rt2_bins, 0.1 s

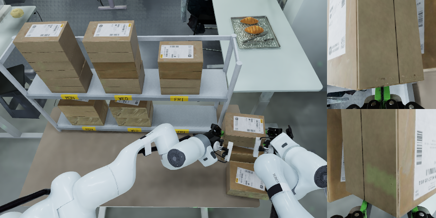R 440 -611 224, 73 11 -68, 69 -8 72, 46. L 470 -422 210, 56 -63 -53, -65 7 -76, 0. Camera -7 -210 1118, 56 6 -82, 2 -100 -6

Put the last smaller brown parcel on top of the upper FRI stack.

0 127 136 145 128 128 129 111 126 136 145 129 127 131 254
